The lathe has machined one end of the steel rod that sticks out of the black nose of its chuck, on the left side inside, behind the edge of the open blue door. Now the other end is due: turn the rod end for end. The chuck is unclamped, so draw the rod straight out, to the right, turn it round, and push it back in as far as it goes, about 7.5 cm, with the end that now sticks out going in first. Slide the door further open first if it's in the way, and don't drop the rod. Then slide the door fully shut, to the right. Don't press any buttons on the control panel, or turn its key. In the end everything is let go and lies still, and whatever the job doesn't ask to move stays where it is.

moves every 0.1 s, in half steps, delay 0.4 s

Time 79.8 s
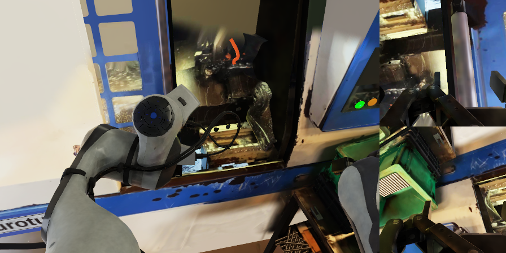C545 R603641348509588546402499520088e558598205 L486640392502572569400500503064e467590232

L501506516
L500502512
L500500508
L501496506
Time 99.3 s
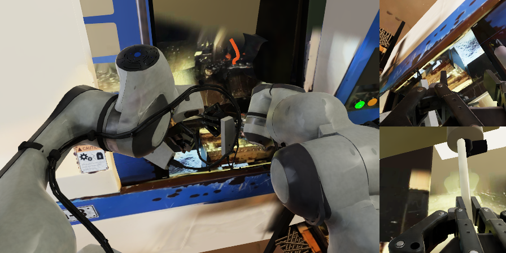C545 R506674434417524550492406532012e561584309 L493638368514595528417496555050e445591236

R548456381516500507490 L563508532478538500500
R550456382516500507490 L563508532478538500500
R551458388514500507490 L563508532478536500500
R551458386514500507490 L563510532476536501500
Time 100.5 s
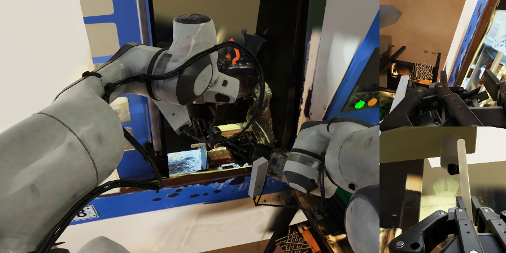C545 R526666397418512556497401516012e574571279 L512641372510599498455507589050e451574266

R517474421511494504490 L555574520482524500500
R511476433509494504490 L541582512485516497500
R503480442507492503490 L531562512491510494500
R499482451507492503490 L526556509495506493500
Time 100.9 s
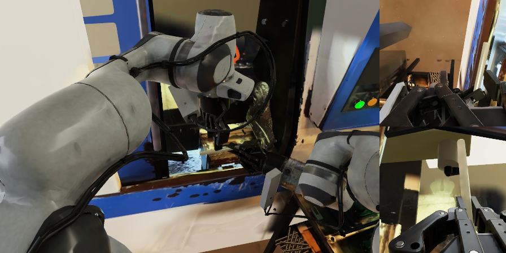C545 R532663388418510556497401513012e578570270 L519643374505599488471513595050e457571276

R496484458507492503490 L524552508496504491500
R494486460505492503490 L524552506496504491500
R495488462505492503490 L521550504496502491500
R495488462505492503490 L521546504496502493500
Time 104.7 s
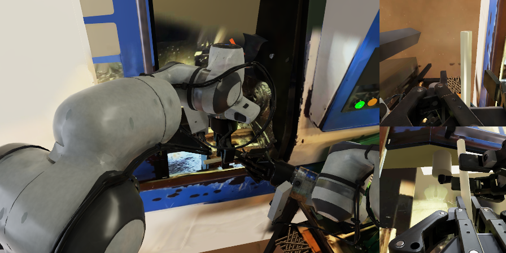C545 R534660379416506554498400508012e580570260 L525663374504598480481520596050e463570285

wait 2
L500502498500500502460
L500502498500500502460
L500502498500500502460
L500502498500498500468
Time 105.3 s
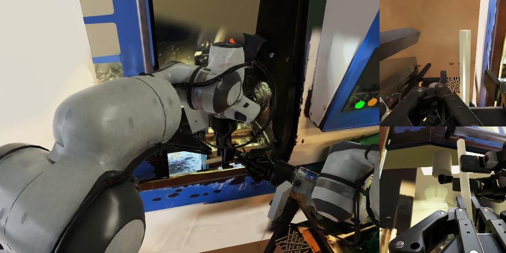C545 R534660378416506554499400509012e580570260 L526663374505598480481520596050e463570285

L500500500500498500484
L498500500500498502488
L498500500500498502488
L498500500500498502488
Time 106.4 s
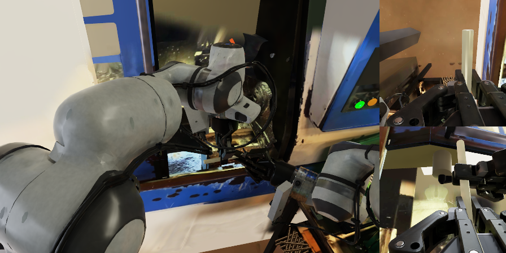C545 R534660379416506554499400509012e580570260 L526663374504598480481520596013e463570285

R500506502 L498496500496382523490
R501506504 L498496502495366527490
R501506504 L500496500498398519490
R499506504 L500496500496394519490
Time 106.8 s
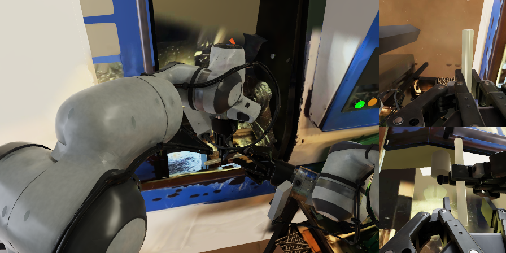C545 R534659379416505554499400508045e580570260 L526664373504598480466520592013e464570285

R499506504 L500496500494378522490
R499506504 L500496500494364524490
R496506503 L501496504496396519490
R490506500 L500496510498390521490
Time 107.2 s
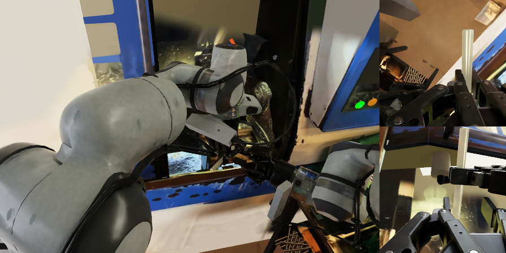C545 R534659379416505554499400508045e580570260 L526664374503598481418514556013e465570285

R487504496 L497496517498376523490
R485502495 L496496521499360527490
R487504494 L499498515500396518490
R489508496 L504500509498392519490
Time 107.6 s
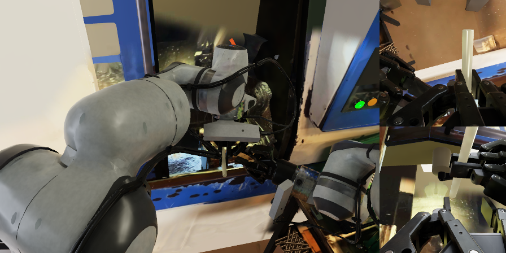C545 R536660380417506555498400509044e580570260 L526664371503598479400503499013e467570284

R489508496 L505500505498378521490
R489508496 L505498505497358525490
R489508496 L503498506497364525490
R489508496 L501496506498374523490
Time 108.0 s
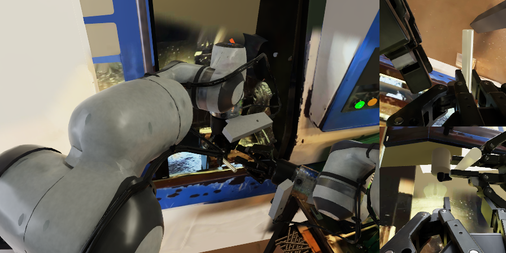C545 R535659380417506555499400508044e580570261 L525663373503598480420490441012e468570284

R491508496 L501496504497402517490
R491508496 L501496504498426513490
R491508498 L500498502499456506490
R493508497 L500498502500476502490
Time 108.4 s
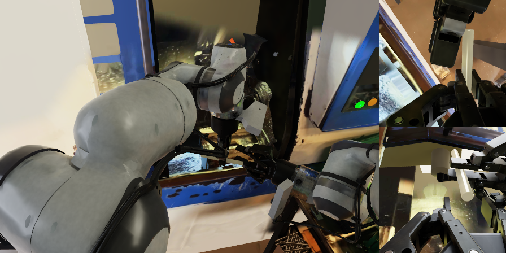C545 R535659380416505555499400508044e580570261 L525664373503598480476482405012e470570283

R493508497 L500496502500488500490
R495508497 L500496502502494500490
R495508497
R495508497
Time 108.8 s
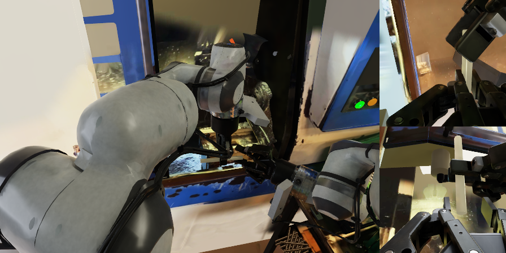C545 R535659379416505554499400508044e580570261 L525664373503598480512480403012e471570283

R495508497
R495508497
R496508499
R496506501
R498504502
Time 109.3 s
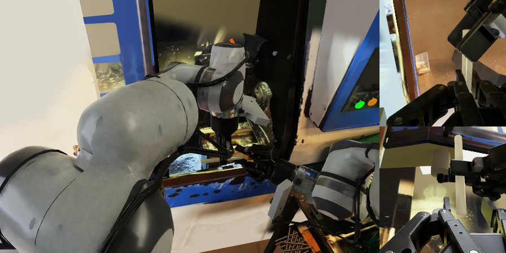C545 R534659379416505554499400508044e580570261 L525664373503598480514480403012e471570283

R501502504
R501502504
R501502504
R501502504
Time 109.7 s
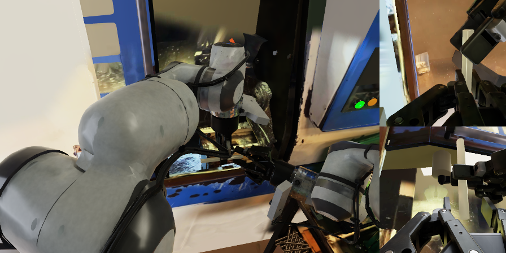C545 R534660379416506554499400509044e580570261 L525663374503598481516481403012e471570283

R501502504
R501502504
R501502504
R501502504
R501502504
R501502504 L499502496
L499504496
L499504496
L499504496
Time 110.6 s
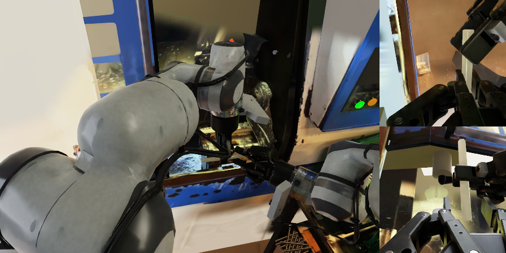C545 R534660379416506554499400509044e580570261 L526663374504598481516481403012e471570282

R500502502502500500460 L497504496
R500504500500500500460 L497504496
R500506500500500500460 L497504496
R500506500500500500474 L500502498
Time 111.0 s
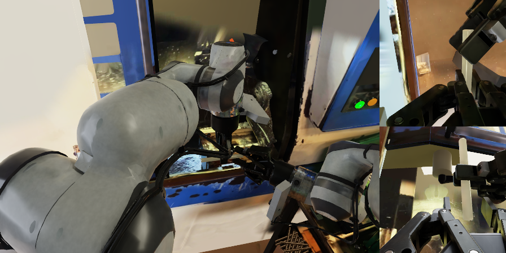C545 R534660379416506554499400509044e580570261 L526663374504598482516481403012e471570282

R500504502500500502488
R500504502500500502488
R500504502500500502488
R500504502
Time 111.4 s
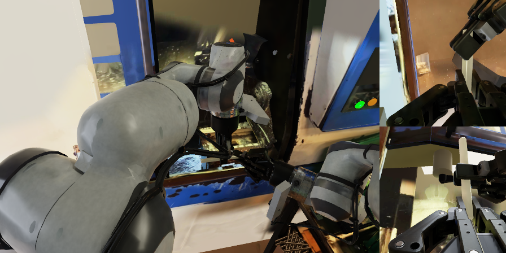C545 R534660379416506555498400509013e580570261 L525663374504598481516481403012e471570282

R500504502
hold
hold
hold
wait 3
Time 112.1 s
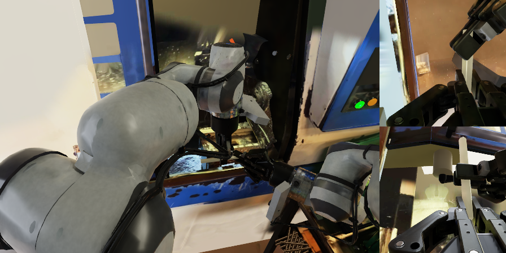C545 R534661379417506555498400509013e580570261 L525663374504598481516481403012e471570282

hold
hold
L502496500500500500540
L502496500500500500540
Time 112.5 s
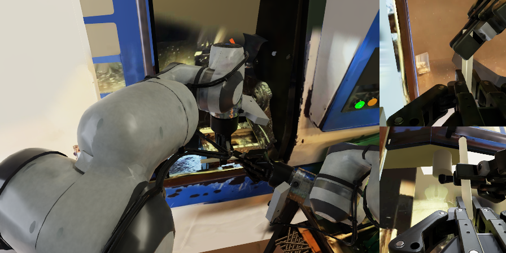C545 R533661379416505555499400509013e580570262 L525664373504598481516481403012e471570282

L501476504502506502540
L498458509503512504531
R500492502 L493436514505520507518
R500490502 L483420518508528511505
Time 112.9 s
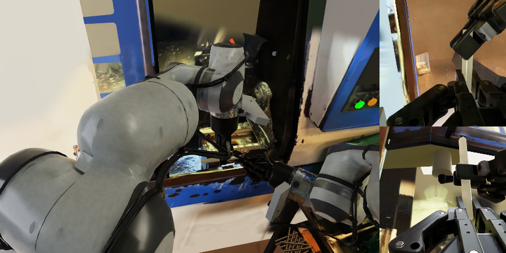C545 R534661379416505555499400508013e580570262 L525663373504598481516481403018e471570282

R500490500 L477426519509530513500
R489496516498500498490 L460436516511536516500
R478502533494500499490 L443448511514542520500
R462508556489500498490 L432466505514544520500
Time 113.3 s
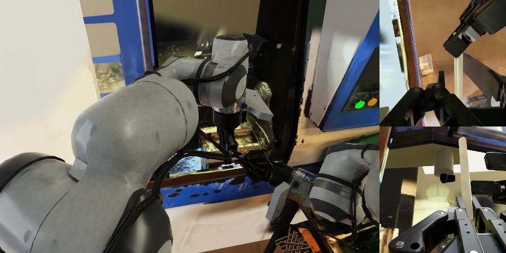C545 R534662379416506555499400509013e579570263 L527657374504599484512484402055e470570280

R447516574485498497490 L429478500514542520500
R441520581481498498490 L428490496512538518500
R437522586479498498490 L427498492512536518500
R440522589479498498490 L429502492512536518500
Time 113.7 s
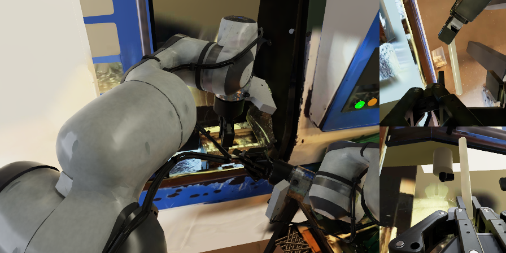C545 R533661382417506555499400509013e579570265 L524646376497600492497492400056e469570276

R442522589479500498490 L429502494513536516500
R457514570484500499490 L443504499511528512500
R459512569484502499490 L443504499511528512500
R460510575484502499490 L441504501511530514500
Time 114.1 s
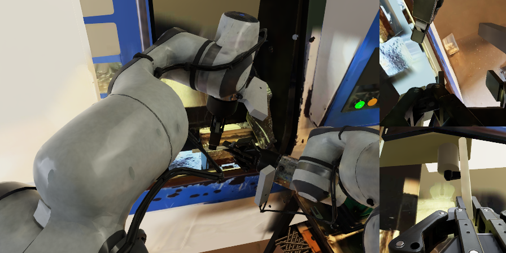C545 R526664392416511554496401514013e576570275 L516642375490600500481498402056e467571270

R455508584482504500490 L437502502513534514500
R463504569486502501490 L447504502511528512500
R461506573486502501490 L445502501511528512500
R463508579486502501490 L441500501513530512500
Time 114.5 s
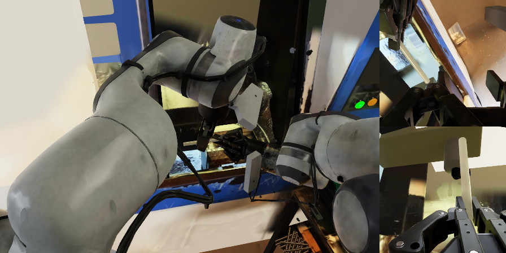C545 R520668403416516552494402521013e572572286 L510641373486599506469502405056e464573263

R461508589486504501490 L437498502513534514500
R468504574488504500490 L447500502511528512500
R466506576488504500490 L447500498511528512500
R467506582488504500490 L445500501513530512500
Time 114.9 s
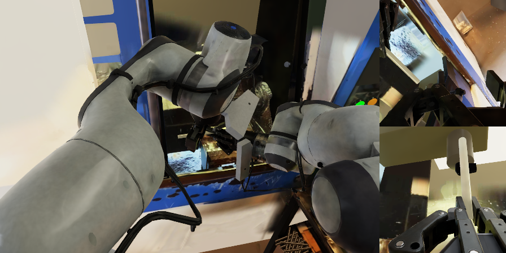C545 R515670413416520551493404526013e568575294 L504640372483598513457505410056e461575256

R467504592488504500490 L441498499513534514500
R474500574490502500490 L449500500511528512500
R473502579490502500490 L447498498511530512500
R473504583488500500490 L445496499513532514500
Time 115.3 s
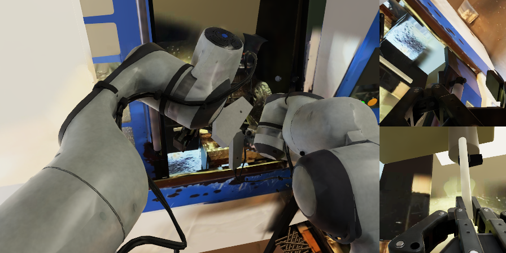C545 R510672424417522551493405530013e565579302 L498638371482596521447508416056e457579250

R473502589487500498490 L441496499513536516500
R468504596487500498490 L432494497515540515500
R467506600487498496490 L425490492518544517500
R472504577489498496490 L438494494515536513500
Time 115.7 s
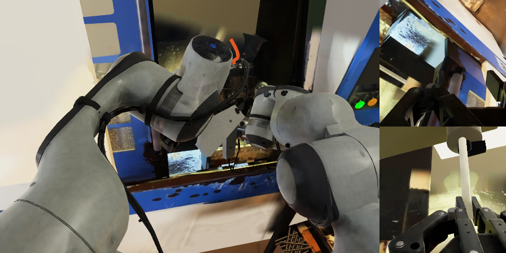C545 R507674435417524551493406533013e562584310 L492637370481594528437510423056e453583243

R464500556491498498490 L437492490517538515500
R458496537493500497490 L437492492517540515500
R461490522493500497490 L448494496515536513500
R463484509495500497490 L450496496515534513500
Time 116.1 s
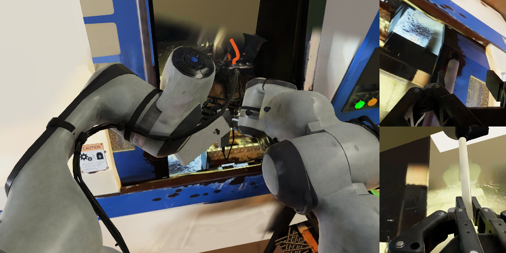C545 R504676448417525550494407537013e559591318 L484635369481591537425511435056e448590236

R468480504 L455496497513532514500
R476480501 L457496498513528514500
R484480501 L468498502508522511500
R490480502 L472498503508520511500
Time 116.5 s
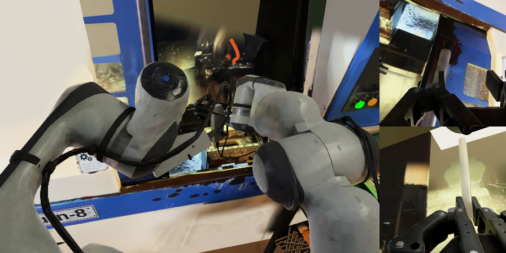C545 R498679453417527549493408538013e557596323 L476633367484587546415512448056e442599228

R495480505 L474498505508518511500
R497480505 L473498505507518513500
R498480502 L474498505506518511500
R498484500 L474496503506518511500e463536497
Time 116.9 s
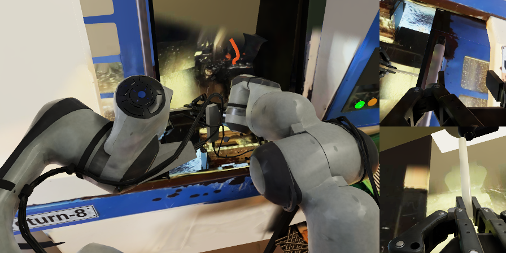C545 R495679453417527549492408538013e555597323 L471633366487585552410512458056e438607224

R500486500 L472496503508518511500e461540498
R500486498 L478496504506516509500
R500486498 L484500503506512509500
R500486498 L486500503504510507500
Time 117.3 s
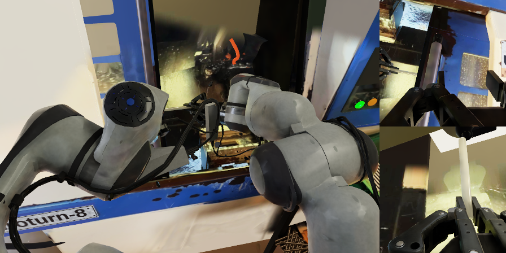C545 R495678453417527549492408538012e555597323 L469632366488583554408511463056e436611222

R500486498 L487500505502508510500
R500486498 L485500507502506510500
R500486498 L485500507502506510500
R499488496 L485500507502506510500
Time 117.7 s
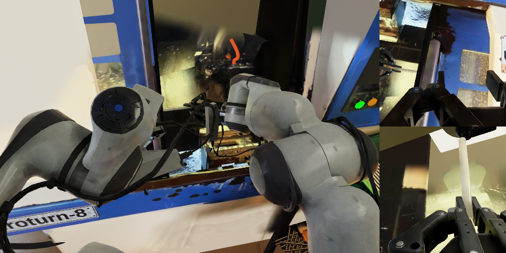C545 R495678453417527549492408538012e555597323 L467632365490582557406511467056e433615222

R501490496 L487500507502506508500
R501494496 L487500507502506508500
R503494495 L487500507502506508500
R503496495 L487500507502506508500
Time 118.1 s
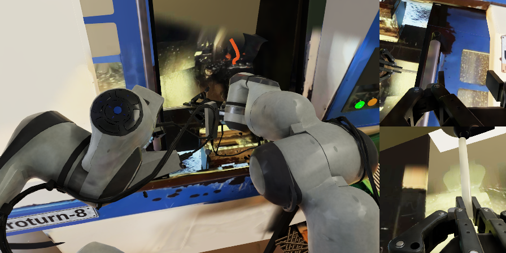C545 R494677454418528549492408539012e555597323 L467632365490581557406511468056e433616221

R503496495 L487500507502506508500
R503496495 L489500506501506506500
R503496495 L494500503
R501496496
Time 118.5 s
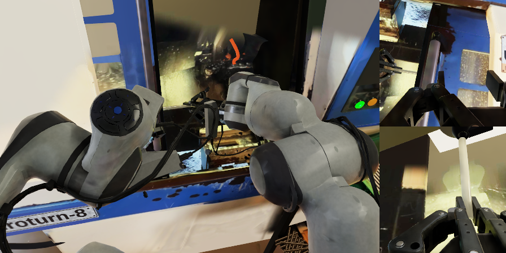C545 R494677454418528549492408539012e555596322 L467632365490581557406511468056e433616221

R501496496
R501498496
R503500495
R503500495
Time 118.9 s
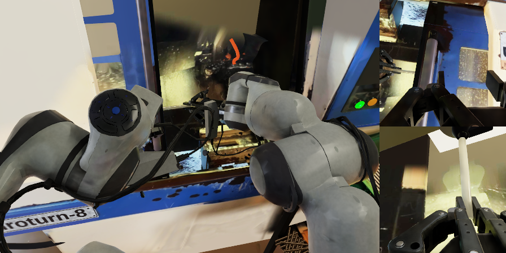C545 R494677454418528549492408539013e555596322 L466632366490581558405509470056e432616222

R503500495
R503500495
R501500496
R501500496
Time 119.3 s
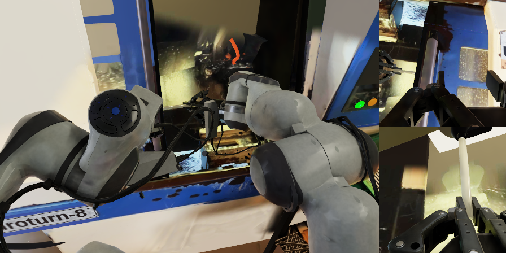C545 R494676454418528549492408539013e555596322 L466632366489581558405509471056e431616222

R503500493
R506498491
R506498491
R504498491
R500500492
R496500493
R495502493
R495502493
R493502493
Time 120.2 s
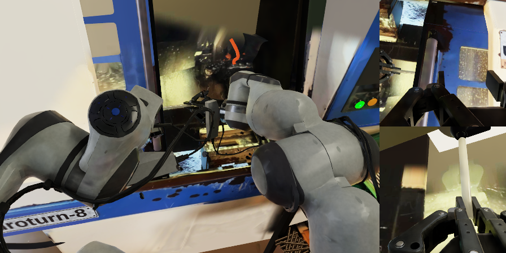C545 R495676454418528549492408539013e556596322 L466631366489581558405508471056e431616222

R491502494
R486502493
R484500493
R486500493
